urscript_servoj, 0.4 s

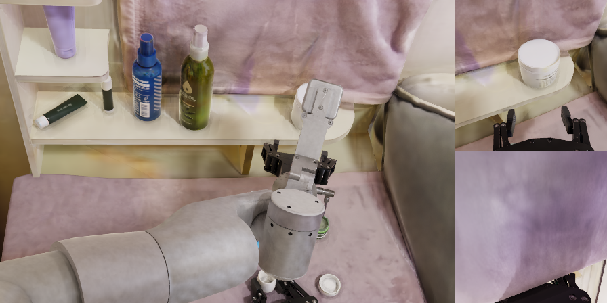R joints 36 12 -119 -67 -136 45 65, 392 54 10, 91 42 -7, -42 91 0, 25. L joints -52 24 89 -88 -77 4 47, 552 7 109, 84 -24 -49, -27 -96 0, 64. Camera -5 206 809, 62 -10 -78, -5 -99 9
servoj([0.6347, 0.2121, -2.0841, -1.1609, -2.3749, 0.7845, 1.1397]) # right
rq_move(163) # right
servoj([-0.9062, 0.4272, 1.5527, -1.5332, -1.3435, 0.0698, 0.8284]) # left
rq_move(23) # left

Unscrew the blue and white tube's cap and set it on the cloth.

rq_move(253) # right
servoj([-0.8806, 0.4035, 1.5710, -1.4802, -1.2484, -0.0382, 0.8048]) # left
rq_move(5) # left
